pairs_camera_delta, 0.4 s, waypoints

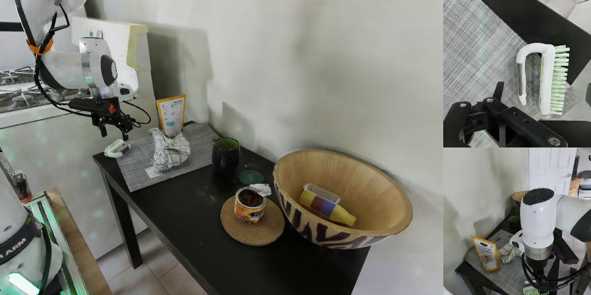R -406 -34 837, -5 86 50, -97 -17 19, 89. Camera 503, 4 -85 -53

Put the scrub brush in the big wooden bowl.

position x=-5 y=+45 z=+35 rotation rx=+1.5 ry=-0.2 rz=-0.2 grip=-1
